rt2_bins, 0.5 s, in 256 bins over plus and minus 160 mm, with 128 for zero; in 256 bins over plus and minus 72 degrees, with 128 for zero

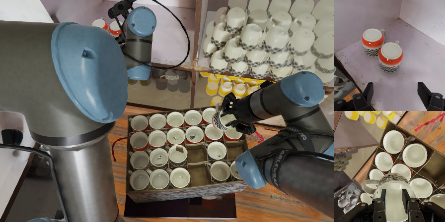R 413 -109 49, 16 36 -92, -71 -60 -36, 31. L 717 276 87, 55 40 -73, 66 -74 9, 79. Camera 74 -1 756, 44 11 -89, 12 -99 -6

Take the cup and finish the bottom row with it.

0 182 192 181 192 163 80 46 57 59 176 52 148 107 26
